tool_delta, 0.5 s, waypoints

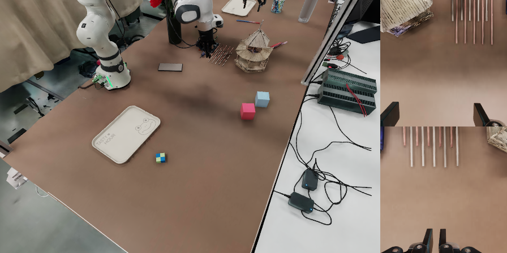R 91 724 1026, 15 99 4, 87 -11 -47, 13. L 377 641 1377, -9 99 -15, -88 -1 48, 89. Camera 858, -2 81 58, 100 2 0

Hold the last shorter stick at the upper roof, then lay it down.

R502502498501500500501 L500500500500500500501
